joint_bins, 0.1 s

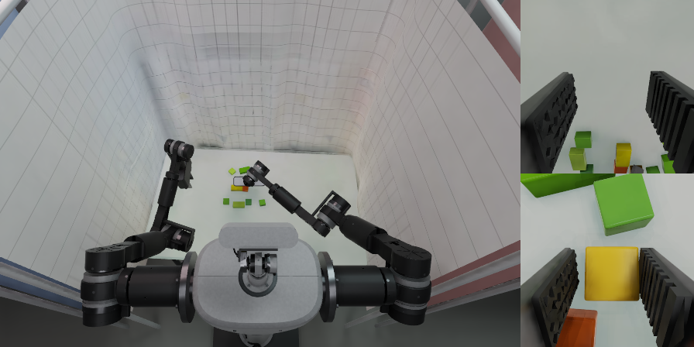R joints -48 108 44 -51 -3 72 49, 607 34 22, 50 0 -87, 1 -100 0, 35. L joints -118 -100 106 -95 -4 122 -111, 548 313 116, 1 -9 -100, 100 0 1, 41. Camera -172 7 1357, 53 -2 -85, 0 -100 2

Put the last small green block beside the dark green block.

129 128 128 125 129 131 128 111 128 128 128 128 128 128 128 131
